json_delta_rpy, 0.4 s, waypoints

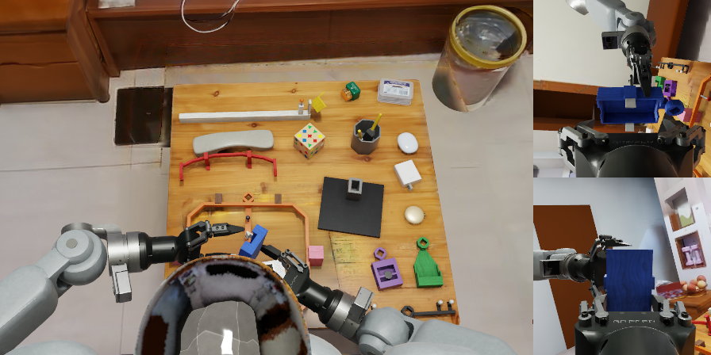R 286 5 243, 50 86 9, 85 -46 -25, 63. L 306 19 269, 16 -96 -23, -18 20 -96, 102. Camera -64 -32 1318, 44 0 -90, 0 -100 0

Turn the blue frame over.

{"right": {"position": {"x": -0.9, "y": -0.4, "z": 0.5}, "rotation": {"roll": 0.0, "pitch": 0.0, "yaw": 0.1}, "grip": 0.22}, "left": {"position": {"x": 2.0, "y": -14.0, "z": -4.0}, "rotation": {"roll": 0.2, "pitch": 0.1, "yaw": -0.1}}}
